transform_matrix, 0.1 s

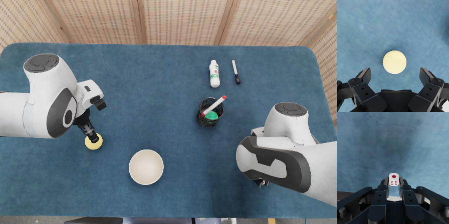R 254 -334 49, -44 -13 -89, 28 -96 0, 16. L 363 264 109, -16 -1 -99, -72 -69 13, 85. Camera 173 -14 830, 36 2 -93, 8 -100 1
right matrix: 0.856 0.276 -0.437 0.254 0.243 -0.961 -0.129 -0.334 -0.455 0.004 -0.890 0.049; gripper: 0.016
left matrix: 0.679 -0.716 -0.160 0.363 -0.727 -0.686 -0.012 0.264 -0.101 0.125 -0.987 0.109; gripper: 0.085

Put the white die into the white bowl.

right matrix: 0.895 0.214 -0.390 0.254 0.191 -0.977 -0.097 -0.296 -0.402 0.012 -0.916 0.091; gripper: 0.000
left matrix: 0.694 -0.701 -0.164 0.363 -0.711 -0.703 -0.003 0.267 -0.113 0.119 -0.986 0.105
